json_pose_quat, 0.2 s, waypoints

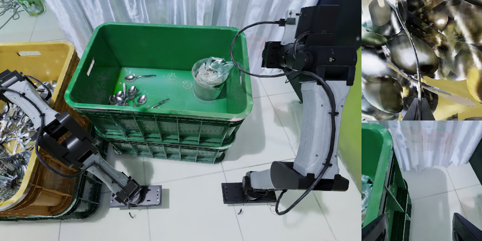R 330 -253 522, 78 -6 -62, -8 -100 0, 59. L 269 526 285, 11 12 -99, -13 -98 -13, 3. Camera -120 33 941, 48 0 -87, -3 -100 -2
{"right": {"position": [0.330, -0.253, 0.522], "rotation": [0.018, 0.900, -0.035, 0.435], "gripper": 0.059}, "left": {"position": [0.269, 0.526, 0.285], "rotation": [0.064, -0.994, 0.069, -0.052], "gripper": 0.003}}

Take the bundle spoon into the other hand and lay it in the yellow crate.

{"right": {"position": [0.330, -0.253, 0.521], "gripper": 0.060}, "left": {"position": [0.268, 0.518, 0.271], "rotation": [0.038, -0.996, 0.074, -0.031], "gripper": 0.000}}
